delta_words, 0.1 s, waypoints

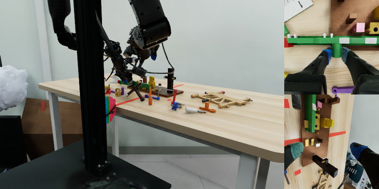R 33 109 915, 24 66 71, 41 -74 54, 95. L -68 202 1014, 34 87 35, 70 1 -71, 18. Camera 230, 0 25 97, 100 0 0

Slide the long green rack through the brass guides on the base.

R left 1 near 1 tipaway 0 L left 1 down 1 tipaway 0 open 7
